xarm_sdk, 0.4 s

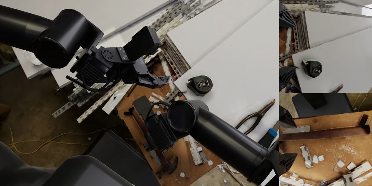R 225 -22 79, -4 -13 -99, 92 -38 1, 55. L 397 122 294, 62 -34 -71, -48 -88 0, 84. Camera 169 23 943, 18 15 -97, 63 -78 0
right.set_servo_cartesian([224.6, -22.1, 79.4, 179.5, 7.6, 67.4])
right.set_gripper_position(456)
left.set_servo_cartesian([397.4, 122.2, 294.2, -179.7, -44.9, -28.9])
left.set_gripper_position(696)

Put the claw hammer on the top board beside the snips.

right.set_servo_cartesian([218.4, -17.9, 70.3, 179.9, 7.8, 69.5])
right.set_gripper_position(463)
left.set_servo_cartesian([397.5, 122.4, 294.1, -179.6, -44.9, -28.9])
left.set_gripper_position(692)
